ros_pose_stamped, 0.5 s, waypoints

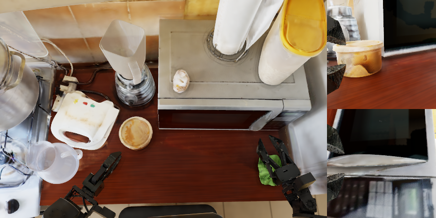R 375 -361 106, 94 30 -17, 30 -95 0, 35. L 338 186 69, 79 -57 -25, -20 15 -97, 34. Camera 164 22 1084, 33 -1 -94, -3 -100 0
right_pose: {position: {x: 0.3753, y: -0.3608, z: 0.1059}, orientation: {x: -0.756, y: -0.116, z: -0.637, w: 0.099}}
right_gripper: {position: 0.0353}
left_pose: {position: {x: 0.3377, y: 0.1864, z: 0.0687}, orientation: {x: -0.360, y: 0.704, z: -0.546, w: 0.279}}
left_gripper: {position: 0.0342}

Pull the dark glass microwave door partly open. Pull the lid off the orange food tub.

right_pose: {position: {x: 0.3996, y: -0.3535, z: 0.1019}, orientation: {x: -0.755, y: -0.117, z: -0.637, w: 0.099}}
right_gripper: {position: 0.0339}
left_pose: {position: {x: 0.3555, y: 0.1717, z: 0.0699}, orientation: {x: -0.359, y: 0.703, z: -0.547, w: 0.278}}
